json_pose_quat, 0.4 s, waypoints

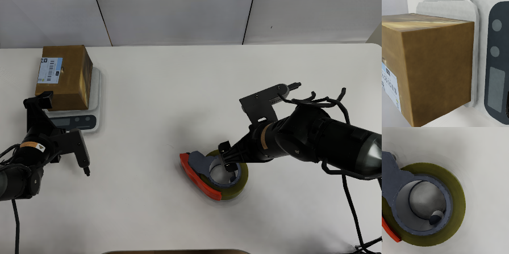R 242 -88 159, 24 19 -95, 36 -93 -9, 99. L 353 347 112, 87 5 -49, -49 -4 -87, 99. Camera 9 31 772, 42 -1 -91, -1 -100 0
{"right": {"position": [0.242, -0.088, 0.159], "rotation": [0.070, -0.972, -0.178, -0.138], "gripper": 0.099}, "left": {"position": [0.353, 0.347, 0.112], "rotation": [0.365, -0.629, 0.590, -0.350], "gripper": 0.099}}

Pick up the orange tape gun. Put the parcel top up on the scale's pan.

{"right": {"position": [0.242, -0.087, 0.159], "rotation": [0.072, -0.971, -0.180, -0.140], "gripper": 0.100}, "left": {"position": [0.352, 0.347, 0.111], "rotation": [0.362, -0.631, 0.591, -0.349], "gripper": 0.100}}
